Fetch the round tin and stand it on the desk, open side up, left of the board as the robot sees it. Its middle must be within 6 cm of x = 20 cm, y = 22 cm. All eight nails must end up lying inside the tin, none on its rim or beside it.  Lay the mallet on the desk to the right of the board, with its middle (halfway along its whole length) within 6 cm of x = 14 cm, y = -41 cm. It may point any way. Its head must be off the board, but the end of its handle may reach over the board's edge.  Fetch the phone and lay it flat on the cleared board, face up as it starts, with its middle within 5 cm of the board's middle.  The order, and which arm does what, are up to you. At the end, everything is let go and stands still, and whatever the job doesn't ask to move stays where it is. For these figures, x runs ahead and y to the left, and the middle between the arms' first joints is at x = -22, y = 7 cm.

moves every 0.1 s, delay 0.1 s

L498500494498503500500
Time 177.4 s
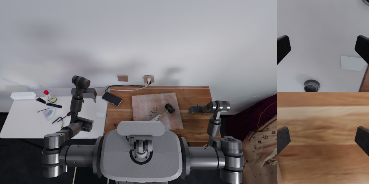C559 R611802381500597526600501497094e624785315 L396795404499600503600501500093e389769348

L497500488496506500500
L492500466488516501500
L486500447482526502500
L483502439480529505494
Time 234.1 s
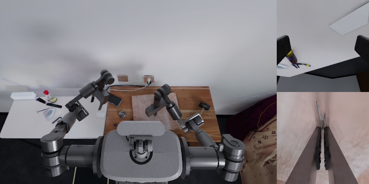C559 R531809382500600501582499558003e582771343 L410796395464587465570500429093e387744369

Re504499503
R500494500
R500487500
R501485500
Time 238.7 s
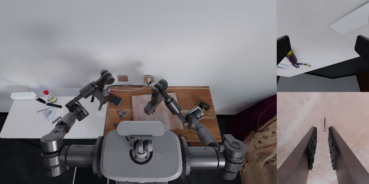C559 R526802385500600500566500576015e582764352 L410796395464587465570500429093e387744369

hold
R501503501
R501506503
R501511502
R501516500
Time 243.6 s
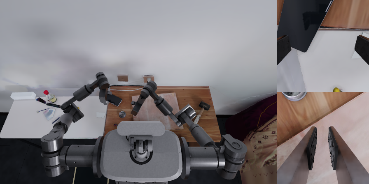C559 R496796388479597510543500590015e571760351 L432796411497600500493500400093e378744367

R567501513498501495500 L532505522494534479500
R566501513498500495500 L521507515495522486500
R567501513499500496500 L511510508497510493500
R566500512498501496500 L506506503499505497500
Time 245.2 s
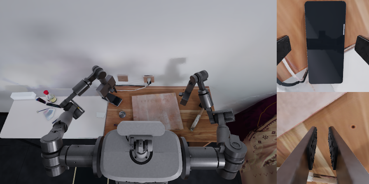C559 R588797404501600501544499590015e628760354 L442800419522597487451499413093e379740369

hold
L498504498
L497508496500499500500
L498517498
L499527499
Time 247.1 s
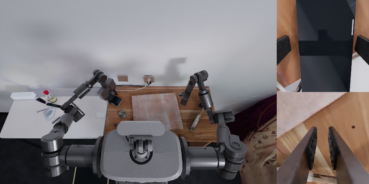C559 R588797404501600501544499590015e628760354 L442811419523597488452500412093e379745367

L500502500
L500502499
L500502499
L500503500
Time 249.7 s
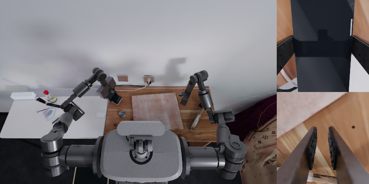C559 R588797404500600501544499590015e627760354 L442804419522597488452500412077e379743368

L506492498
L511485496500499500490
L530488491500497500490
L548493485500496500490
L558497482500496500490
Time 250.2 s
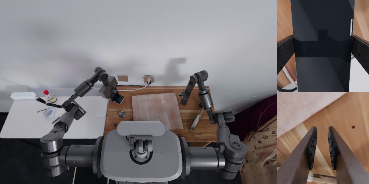C559 R588797404500600501544499590015e627760354 L450799416522597489456500410077e383742369

L561499481500496500490
L563499480500496499490
L562499480500496499490e550513495
L562500479500496500490e553512492
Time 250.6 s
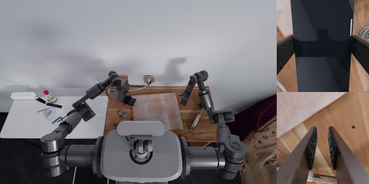C559 R588797404500600501544499590015e627760354 L477799408523597490462500407077e401746370

L563500479500496500490
L562500480500496500490
L562500479500495500490
L563499479501495500490
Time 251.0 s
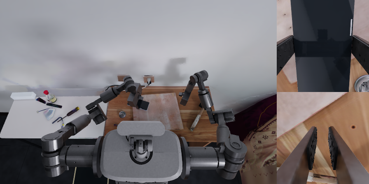C559 R588797404500600501544499590015e627760354 L503799399524597492470499405077e422748367

L563499480501496499490
L552504483500497499490
L542509486500497500490
L524515492
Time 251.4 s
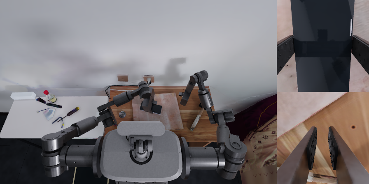C559 R588797404500600501544499590015e627760354 L527800391525597494476500403077e440746362

L507520498
L502515499
L500508499
L500503500
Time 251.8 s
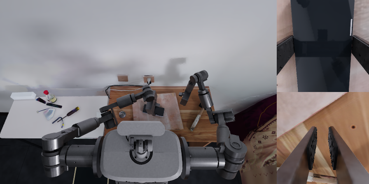C559 R588797404500600501544499590015e627760354 L531807389524597494477500403077e444746360

hold
hold
hold
L500500500500500500517
L500500500500500500517
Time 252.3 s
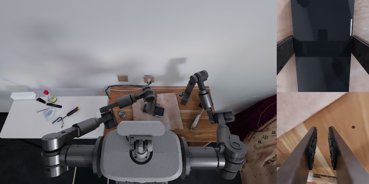C559 R588797404500600501544499590015e627760354 L531807389524597494477500403082e444746360

L500500500500500500511
hold
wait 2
L500491500
L500482500
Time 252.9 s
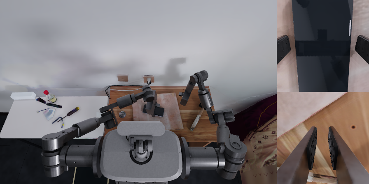C559 R588797404500600501544499590015e627760354 L531807389525597494477500403094e443746361

L487471501
L474462502
L473477503
L476494503
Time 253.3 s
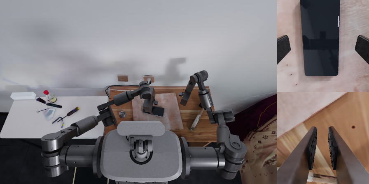C559 R588797404500600501544499590015e627760354 L526794390525597495476501403094e440744364

L487499501
L496501500
hold
hold
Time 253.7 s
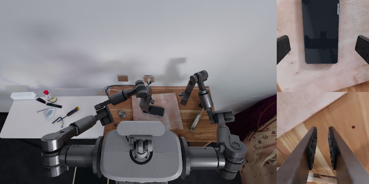C559 R588797404500600501544499590015e627760354 L521793390525597495477501403094e435745365

hold
hold
hold
hold
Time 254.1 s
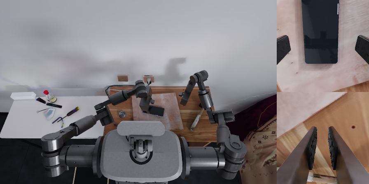C559 R588797404500600501544499590015e627760354 L521793390525597495477501403094e435745365

hold
hold
hold
hold
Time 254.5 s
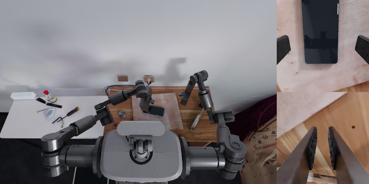C559 R588797404500600501544499590015e627760354 L521793390525597495477501403094e435745365

hold
hold
hold
hold
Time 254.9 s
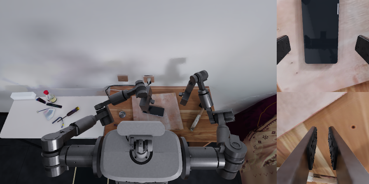C559 R588797404500600501544499590015e627760354 L520793390525597495477501403094e435745365

done
